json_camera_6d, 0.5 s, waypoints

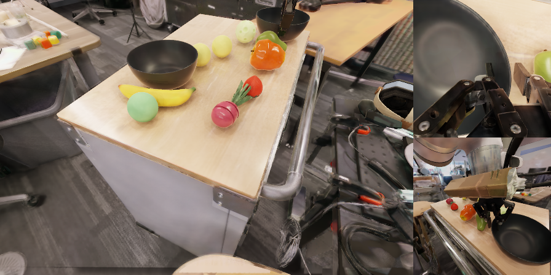R 232 -332 620, 6 52 85, -25 83 -49, 30. Camera 294, -1 -66 -75
{"arm": {"position": [0.232, -0.332, 0.620], "rotation": [0.967, 0.182, -0.178, -0.247, 0.835, -0.492], "gripper": 0.030}}

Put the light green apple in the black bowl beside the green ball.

{"arm": {"position": [0.217, -0.353, 0.592], "rotation": [0.968, 0.181, -0.171, -0.244, 0.828, -0.505], "gripper": 0.030}}
